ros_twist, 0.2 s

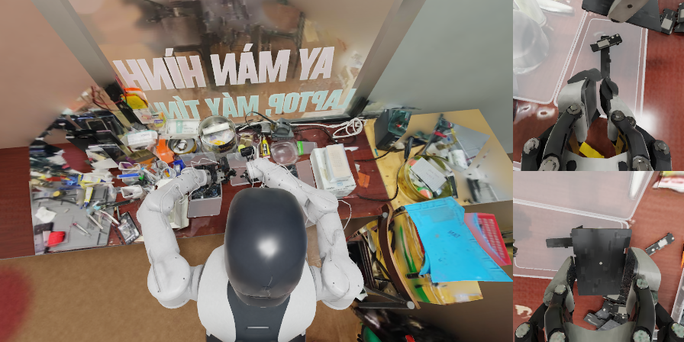R 547 14 67, 39 9 -91, 31 -95 4, 55. L 529 124 46, 30 -84 -46, -94 -34 0, 0. Camera 13 7 1237, 41 0 -91, 1 -100 1

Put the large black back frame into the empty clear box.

right_twist: {linear: {x: 0.035, y: 0.103, z: -0.011}, angular: {x: 0.11, y: -0.24, z: -0.22}}
right_gripper: {position: 0.043}
left_twist: {linear: {x: 0.000, y: 0.000, z: 0.000}, angular: {x: 0.00, y: 0.00, z: 0.00}}
left_gripper: {position: 0.000}
